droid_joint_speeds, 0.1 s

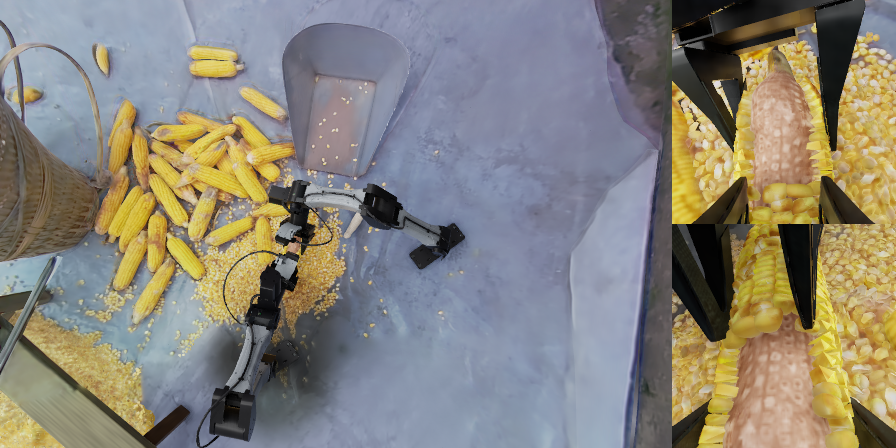R joints 41 142 120 -70 -54 -79, 265 66 76, -54 60 -59, 81 57 -17, 61. L joints -44 68 31 -1 4 12, 235 102 107, 51 -60 -62, -82 -57 -12, 36. Camera 22 60 1320, 18 -12 -98, -57 -82 0

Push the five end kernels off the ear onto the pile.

[0.00, 0.00, 0.00, 0.00, 0.00, 0.00, 0.80, 0.00, 0.05, 0.06, 0.00, 0.01, -0.02, 0.64]
